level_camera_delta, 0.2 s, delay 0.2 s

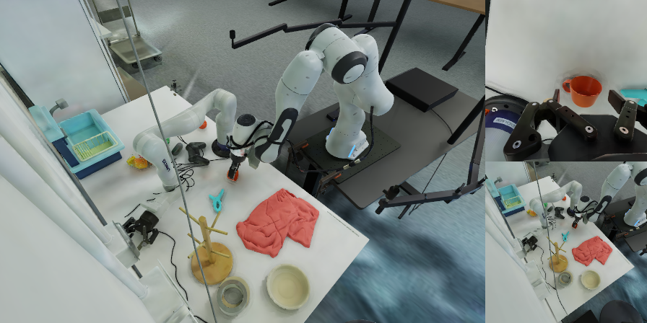R -37 999 797, -15 99 5, -33 0 -94, 85. Camera 1049, 0 76 65, 100 0 0

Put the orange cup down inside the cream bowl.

R489519501501499502499
